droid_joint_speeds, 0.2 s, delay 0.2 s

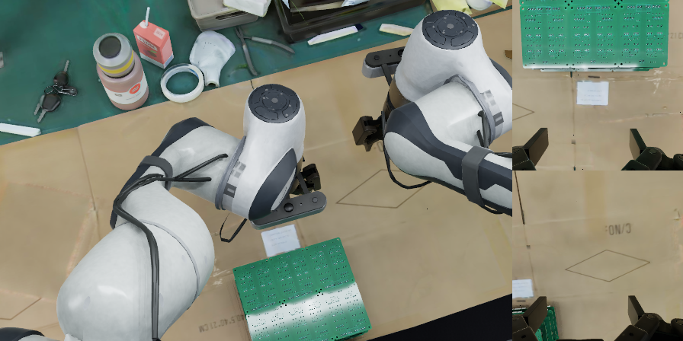R joints 40 -15 -33 -141 -10 127 18, 450 -248 230, 0 0 -100, -7 -100 0, 88. L joints 12 12 -50 -126 8 130 136, 413 -27 168, -9 0 -100, -1 100 0, 88. Camera 81 108 1266, 35 -10 -93, -28 -96 0

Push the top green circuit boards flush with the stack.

done
